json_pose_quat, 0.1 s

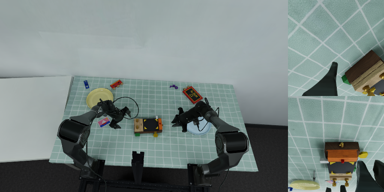R 250 -152 103, -7 49 -87, -99 -11 1, 15. L 263 149 68, 6 -36 -93, 74 -62 28, 83. Camera -141 30 1025, 53 1 -85, 6 -100 3
{"right": {"position": [0.250, -0.152, 0.103], "rotation": [0.166, -0.719, 0.647, 0.194], "gripper": 0.015}, "left": {"position": [0.263, 0.149, 0.068], "rotation": [0.177, 0.898, 0.401, -0.047], "gripper": 0.083}}

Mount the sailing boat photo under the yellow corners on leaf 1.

{"right": {"gripper": 0.016}, "left": {"position": [0.267, 0.165, 0.067], "rotation": [0.155, 0.944, 0.292, -0.018], "gripper": 0.078}}
